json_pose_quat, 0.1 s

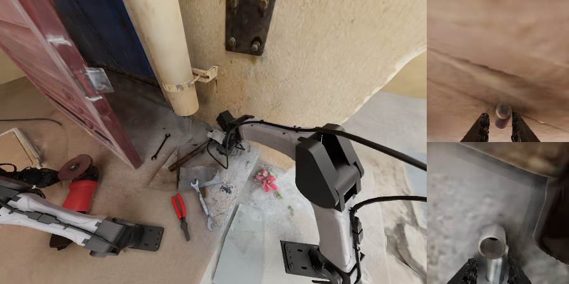R 382 15 311, 13 29 -95, 90 -43 -1, 25. L 186 775 316, 43 -9 -90, 17 99 -2, 19. Camera 55 1 849, 58 10 -81, 10 -99 -5
{"right": {"position": [0.382, 0.015, 0.311], "rotation": [0.090, -0.836, -0.524, -0.132], "gripper": 0.025}, "left": {"position": [0.186, 0.775, 0.316], "rotation": [0.221, 0.081, 0.971, -0.027], "gripper": 0.019}}

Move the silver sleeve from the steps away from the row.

{"right": {"position": [0.386, 0.014, 0.300], "rotation": [0.086, -0.839, -0.521, -0.129], "gripper": 0.026}, "left": {"position": [0.181, 0.773, 0.293], "rotation": [0.217, 0.073, 0.972, -0.048]}}
